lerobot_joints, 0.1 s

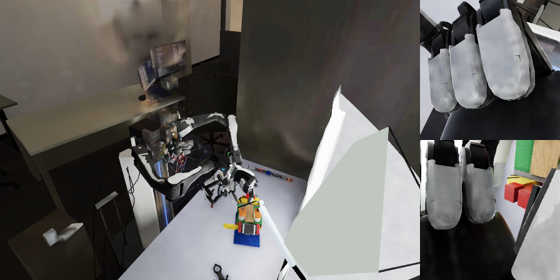R joints -6 -99 57 100 76 135, 480 -32 255, 33 -56 -76, -87 -48 -2, 46, tips 32 110 77, 35 39 82, 22 77 10, 38 76 -3, 52 74 -17. L joints 43 -69 69 112 -74 58, 259 72 33, 7 -8 -99, -86 -51 -2, 4, tips 33 -83 70, 34 -52 72, 21 -71 12, 35 -70 -1, 51 -70 -13. Camera 782 -809 1092, -45 72 -53, 85 53 0
{"right_j1.pos": -5.7, "right_j2.pos": -98.8, "right_j3.pos": 57.0, "right_j4.pos": 99.5, "right_j5.pos": 75.5, "right_j6.pos": 135.5, "right_grip.pos": 48, "right_thumb_x.pos": 31.6, "right_thumb_y.pos": 109.8, "right_thumb_z.pos": 76.7, "right_index_x.pos": 35.1, "right_index_y.pos": 38.8, "right_index_z.pos": 81.5, "right_middle_x.pos": 22.3, "right_middle_y.pos": 77.3, "right_middle_z.pos": 9.7, "right_ring_x.pos": 38.2, "right_ring_y.pos": 75.7, "right_ring_z.pos": -3.1, "right_little_x.pos": 51.8, "right_little_y.pos": 74.1, "right_little_z.pos": -17.4, "left_j1.pos": 43.1, "left_j2.pos": -69.2, "left_j3.pos": 68.7, "left_j4.pos": 111.8, "left_j5.pos": -73.9, "left_j6.pos": 57.9, "left_grip.pos": 4, "left_thumb_x.pos": 33.5, "left_thumb_y.pos": -83.2, "left_thumb_z.pos": 70.2, "left_index_x.pos": 33.5, "left_index_y.pos": -52.1, "left_index_z.pos": 71.8, "left_middle_x.pos": 21.2, "left_middle_y.pos": -70.9, "left_middle_z.pos": 11.7, "left_ring_x.pos": 35.5, "left_ring_y.pos": -69.9, "left_ring_z.pos": -0.7, "left_little_x.pos": 51.1, "left_little_y.pos": -69.6, "left_little_z.pos": -12.6}

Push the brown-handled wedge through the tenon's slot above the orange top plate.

{"right_j1.pos": -5.7, "right_j2.pos": -98.8, "right_j3.pos": 57.0, "right_j4.pos": 99.5, "right_j5.pos": 75.5, "right_j6.pos": 135.5, "right_grip.pos": 54, "right_thumb_x.pos": 31.6, "right_thumb_y.pos": 109.0, "right_thumb_z.pos": 76.7, "right_index_x.pos": 35.1, "right_index_y.pos": 39.7, "right_index_z.pos": 81.4, "right_middle_x.pos": 22.3, "right_middle_y.pos": 77.3, "right_middle_z.pos": 9.8, "right_ring_x.pos": 38.3, "right_ring_y.pos": 75.7, "right_ring_z.pos": -3.1, "right_little_x.pos": 51.8, "right_little_y.pos": 74.1, "right_little_z.pos": -17.4, "left_j1.pos": 41.9, "left_j2.pos": -71.3, "left_j3.pos": 68.3, "left_j4.pos": 109.2, "left_j5.pos": -70.1, "left_j6.pos": 56.2, "left_grip.pos": 0, "left_thumb_x.pos": 33.5, "left_thumb_y.pos": -83.4, "left_thumb_z.pos": 70.3, "left_index_x.pos": 33.5, "left_index_y.pos": -52.0, "left_index_z.pos": 71.8, "left_middle_x.pos": 21.3, "left_middle_y.pos": -70.9, "left_middle_z.pos": 11.7, "left_ring_x.pos": 35.5, "left_ring_y.pos": -69.9, "left_ring_z.pos": -0.6, "left_little_x.pos": 51.1, "left_little_y.pos": -69.6, "left_little_z.pos": -12.6}
